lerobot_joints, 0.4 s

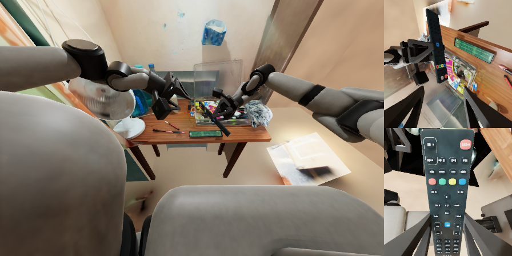R joints -56 42 -42 -95 57 78 -81, 420 -33 177, -48 81 -33, 43 -11 -89, 41. L joints -64 88 -49 -130 -17 -45 -26, 400 94 260, 25 -70 -66, -2 68 -73, 54. Torso joints 560. Base. Camera 64 62 461, 72 0 -70, 0 -100 0
{"right_j1.pos": -55.8, "right_j2.pos": 42.0, "right_j3.pos": -42.1, "right_j4.pos": -95.5, "right_j5.pos": 57.0, "right_j6.pos": 77.6, "right_j7.pos": -81.0, "right_grip.pos": 46, "left_j1.pos": -63.8, "left_j2.pos": 88.3, "left_j3.pos": -48.8, "left_j4.pos": -129.5, "left_j5.pos": -17.3, "left_j6.pos": -45.3, "left_j7.pos": -26.0, "left_grip.pos": 60, "t1.pos": 560.0, "forward.pos": 0.0, "left.pos": 0.0, "turn_left.pos": 0.0}

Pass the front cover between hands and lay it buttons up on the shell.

{"right_j1.pos": -69.3, "right_j2.pos": 37.5, "right_j3.pos": -56.1, "right_j4.pos": -93.3, "right_j5.pos": 42.1, "right_j6.pos": 69.9, "right_j7.pos": -87.0, "right_grip.pos": 34, "left_j1.pos": -65.4, "left_j2.pos": 92.1, "left_j3.pos": -49.4, "left_j4.pos": -131.0, "left_j5.pos": -16.5, "left_j6.pos": -46.9, "left_j7.pos": -26.9, "left_grip.pos": 62, "t1.pos": 560.0, "forward.pos": 0.0, "left.pos": 0.0, "turn_left.pos": 0.0}
